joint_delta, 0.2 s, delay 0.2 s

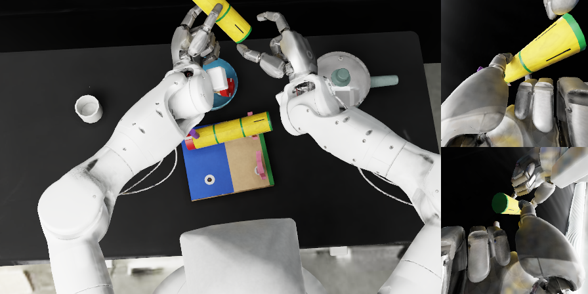R joints 95 -45 -11 90 -51 -42 -22, 636 -101 290, 58 70 -41, -77 64 -1, 70, tips -65 -51 201, -62 -133 200, -30 -76 98, -10 -80 92, 9 -86 81. L joints 87 -15 -1 61 31 -34 16, 696 -25 320, 61 -74 30, 62 21 -75, 45, tips -49 70 195, -50 126 196, -25 80 96, -5 82 91, 13 87 82. Camera 124 27 1283, 26 -3 -96, -11 -99 0

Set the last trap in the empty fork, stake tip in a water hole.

R497507502494499498500502t500500500i500501500m500500500 L500500500500500500500491i500500500m500500500
